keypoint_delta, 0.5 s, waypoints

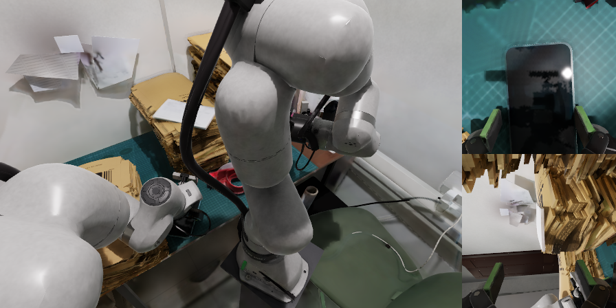R 84 505 629, -93 5 36, 5 100 -2, 91. L -166 788 459, 1 93 36, 98 6 -18, 91. Camera 795, 0 72 69, 100 0 0

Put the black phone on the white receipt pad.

R500500500500505499500496500 L491503508510492503518507499
